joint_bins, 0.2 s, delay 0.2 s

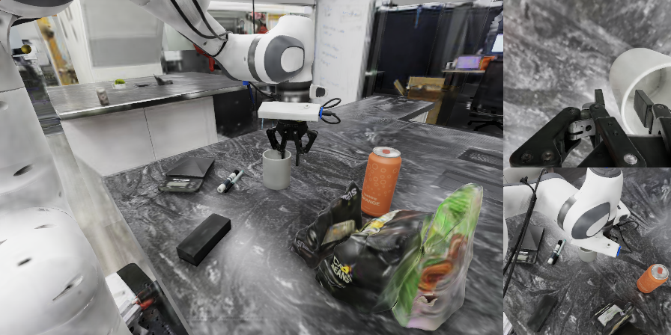R joints -4 2 0 -118 0 120 -26, 553 -40 80, 0 0 -100, -35 94 0, 36. Camera 11 -383 385, 66 60 -45, 66 -75 -4

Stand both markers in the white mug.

128 125 128 133 128 120 128 105
